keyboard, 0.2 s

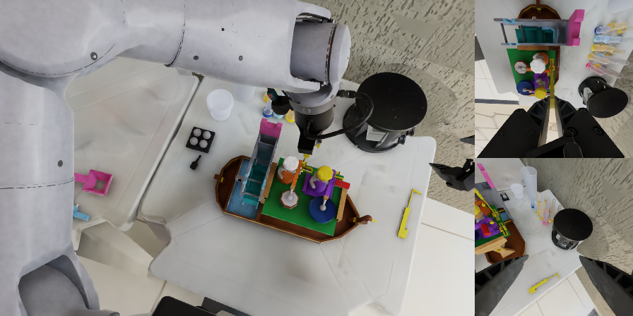R 430 607 269, -24 79 57, 80 -16 57, 82. L 164 593 288, 25 96 -8, 31 0 95, 6. Camera 897, 0 92 39, 100 0 0

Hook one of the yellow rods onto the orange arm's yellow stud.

L> f3 x6
